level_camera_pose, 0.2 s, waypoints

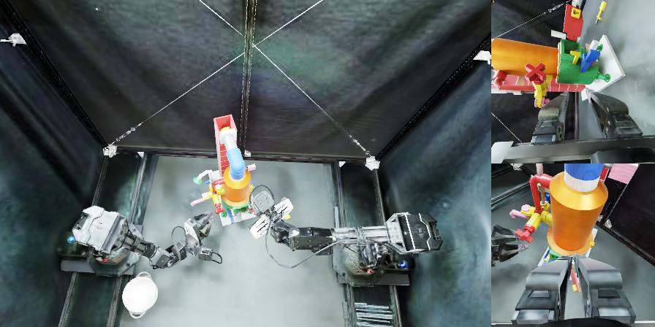R 73 951 318, -43 62 66, 78 -12 61, 0. L -86 1111 327, 66 18 73, 6 96 -29, 32. Camera 1226, 4 90 44, 100 -4 0
R518738329457562566578488561000 L478778332566518573506596471032

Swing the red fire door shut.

R522743332451569554566489574000 L478778332566518573506595471032
